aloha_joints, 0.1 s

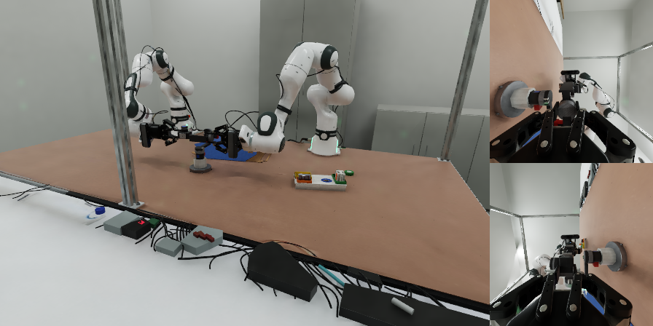R joints 2 45 18 -103 95 107 -58, 568 -77 175, -2 100 1, -1 1 -100, 32. L joints -7 39 -14 -112 -104 109 64, 556 88 172, 8 -100 0, 0 0 100, 41. Camera 1665 804 487, -85 -41 -32, -43 90 0
[-0.123, 0.682, -0.249, -1.950, -1.822, 1.898, 1.113, 0.46, 0.035, 0.787, 0.321, -1.794, 1.661, 1.872, -1.012, 0.36]

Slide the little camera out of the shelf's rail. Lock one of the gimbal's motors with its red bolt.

[-0.123, 0.682, -0.248, -1.950, -1.821, 1.897, 1.113, 0.68, 0.034, 0.793, 0.319, -1.792, 1.653, 1.867, -1.010, 0.00]
